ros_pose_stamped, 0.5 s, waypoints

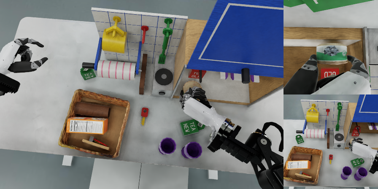R 446 -149 60, 86 7 -50, -8 100 0, 59, tips -3 128 206, 0 189 209, -19 118 166, -41 124 160, -62 131 156. L 469 337 173, 53 -75 -41, 84 39 38, 32, tips 13 118 202, 14 169 216, 27 115 170, 49 119 164, 70 124 158. Camera 176 0 757, 32 3 -95, 13 -99 1
right_pose: {position: {x: 0.4460, y: -0.1494, z: 0.0600}, orientation: {x: -0.034, y: 0.865, z: 0.020, w: 0.501}}
right_gripper: {position: 0.0592}
right_thumb: {thumb_x: -0.0033, thumb_y: 0.1280, thumb_z: 0.2061}
right_index: {index_x: 0.0002, index_y: 0.1891, index_z: 0.2089}
right_middle: {middle_x: -0.0195, middle_y: 0.1181, middle_z: 0.1663}
right_ring: {ring_x: -0.0412, ring_y: 0.1235, ring_z: 0.1604}
right_little: {little_x: -0.0625, little_y: 0.1311, little_z: 0.1560}
left_pose: {position: {x: 0.4689, y: 0.3367, z: 0.1725}, orientation: {x: 0.534, y: 0.647, z: -0.143, w: 0.525}}
left_gripper: {position: 0.0317}
left_thumb: {thumb_x: 0.0132, thumb_y: 0.1176, thumb_z: 0.2017}
left_index: {index_x: 0.0141, index_y: 0.1689, index_z: 0.2157}
left_middle: {middle_x: 0.0269, middle_y: 0.1154, middle_z: 0.1698}
left_ring: {ring_x: 0.0487, ring_y: 0.1195, ring_z: 0.1638}
left_little: {little_x: 0.0702, little_y: 0.1244, little_z: 0.1577}

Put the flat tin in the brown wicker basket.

right_pose: {position: {x: 0.4275, y: -0.1561, z: 0.0711}, orientation: {x: -0.031, y: 0.865, z: 0.019, w: 0.501}}
right_gripper: {position: 0.0157}
right_middle: {middle_x: -0.0195, middle_y: 0.1180, middle_z: 0.1662}
right_ring: {ring_x: -0.0412, ring_y: 0.1235, ring_z: 0.1603}
left_pose: {position: {x: 0.4689, y: 0.3365, z: 0.1727}, orientation: {x: 0.534, y: 0.647, z: -0.143, w: 0.525}}
left_gripper: {position: 0.0350}
left_thumb: {thumb_x: 0.0132, thumb_y: 0.1180, thumb_z: 0.2016}
left_index: {index_x: 0.0142, index_y: 0.1687, index_z: 0.2157}
left_middle: {middle_x: 0.0269, middle_y: 0.1153, middle_z: 0.1698}
